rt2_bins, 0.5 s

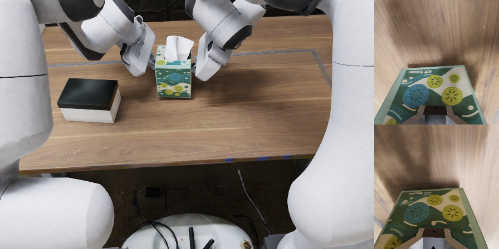R 587 -47 104, 7 58 -81, -99 17 3, 0. L 614 82 103, -12 -56 -82, 98 -19 -1, 0. Camera -192 30 745, 64 -4 -76, -8 -100 -1

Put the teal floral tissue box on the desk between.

0 128 128 116 128 129 127 255 128 128 117 127 128 128 255
